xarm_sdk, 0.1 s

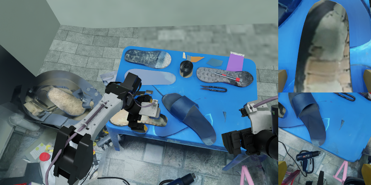R 300 -267 422, 47 13 -87, 27 -96 0, 93. L 418 22 191, -12 -52 -85, -98 21 1, 93. Camera 151 -8 1030, 41 8 -91, 3 -100 -7
right.set_servo_cartesian([299.9, -266.6, 421.9, 180.0, -29.3, 15.4])
right.set_gripper_position(843)
left.set_servo_cartesian([418.0, 22.5, 191.0, 179.2, -32.0, -101.6])
left.set_gripper_position(843)

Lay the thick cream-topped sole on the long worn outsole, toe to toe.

right.set_servo_cartesian([300.0, -266.5, 422.2, 180.0, -29.3, 15.5])
right.set_gripper_position(850)
left.set_servo_cartesian([418.3, 22.4, 191.1, 179.2, -32.0, -101.6])
left.set_gripper_position(813)
